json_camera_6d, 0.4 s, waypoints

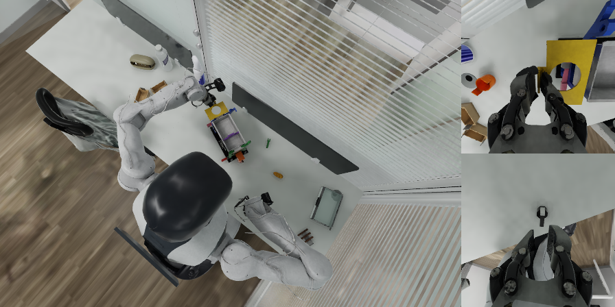R 95 310 1188, -6 24 97, 36 91 -20, 22. L -103 -295 1224, 32 4 95, 47 86 -20, 4. Camera 1312, 1 -22 -98
{"right": {"position": [0.095, 0.310, 1.188], "rotation": [0.930, -0.341, 0.141, 0.364, 0.910, -0.198], "gripper": 0.022}, "left": {"position": [-0.103, -0.295, 1.224], "rotation": [0.820, -0.511, -0.258, 0.471, 0.859, -0.201], "gripper": 0.004}}

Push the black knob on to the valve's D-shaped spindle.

{"right": {"position": [0.094, 0.312, 1.188], "rotation": [0.929, -0.337, 0.152, 0.363, 0.909, -0.202], "gripper": 0.022}, "left": {"position": [-0.100, -0.290, 1.222], "rotation": [0.822, -0.507, -0.260, 0.468, 0.861, -0.199], "gripper": 0.000}}
